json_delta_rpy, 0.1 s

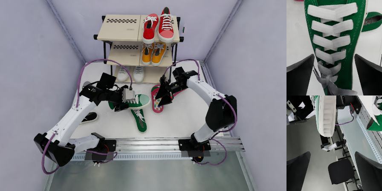R 210 -66 235, -27 92 -27, -1 -28 -96, 87. L 214 125 206, 16 -66 -73, -99 -6 -16, 77. Camera -113 16 849, 50 1 -86, -1 -100 -1

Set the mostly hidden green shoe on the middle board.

{"left": {"grip": 0.42}}
